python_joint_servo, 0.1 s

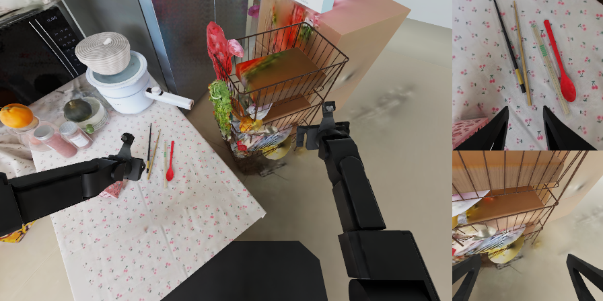R joints -6 8 0 -85 0 1 35, 606 -261 209, 83 -7 -56, 1 -99 14, 99. L joints 32 -49 -80 79 73 22 -18, 524 333 107, 50 -6 -86, -18 -98 -3, 39. Torso joints 180. Base. Camera 218 27 733, 50 0 -86, 0 -100 0
right.servo_j([-0.102, 0.134, 0.008, -1.486, 0.006, 0.014, 0.612])
right.gripper.move(0.099)
left.servo_j([0.567, -0.861, -1.393, 1.371, 1.272, 0.392, -0.308])
left.gripper.move(0.039)
torso.move(0.180)
base.move(0.000, 0.000, 0.000)

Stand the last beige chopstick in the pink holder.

left.servo_j([0.519, -0.805, -1.371, 1.299, 1.279, 0.393, -0.200])
left.gripper.move(0.041)
